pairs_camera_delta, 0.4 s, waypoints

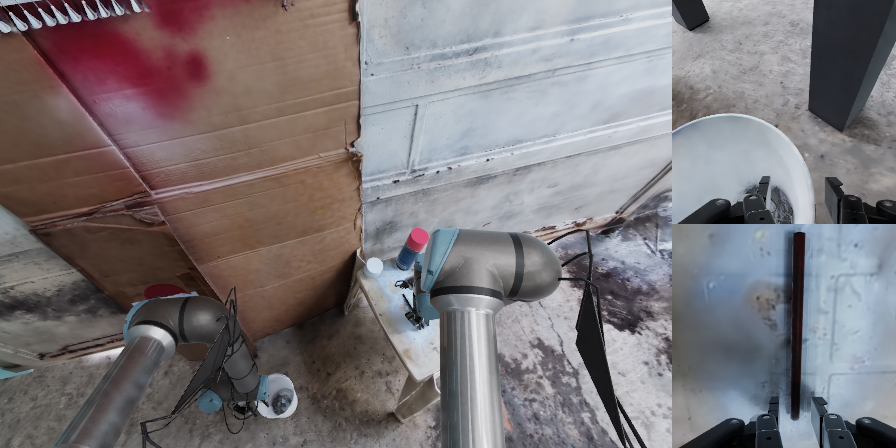R 310 358 1194, 12 78 61, 91 -33 25, 29. L -293 719 1301, 42 80 42, -81 55 -22, 49. Camera 1663, -6 -56 -82

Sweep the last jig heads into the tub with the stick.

R: position x=-2 y=-22 z=-32 rotation rx=-0.1 ry=-0.1 rz=+0.0 grip=+1 | L: position x=-22 y=-40 z=-22 grip=-1
